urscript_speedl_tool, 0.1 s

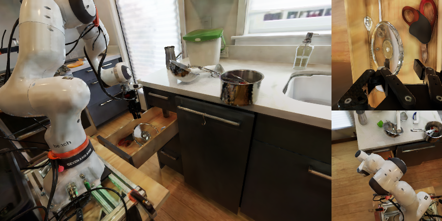R -253 534 873, 17 89 -42, -65 42 63, 47. Camera 366, -7 50 86, 99 13 0

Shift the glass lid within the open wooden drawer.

speedl(in_tool([0.000, 0.000, 0.064, 0.03, -0.03, 0.01]), a=5)
rq_move(147)
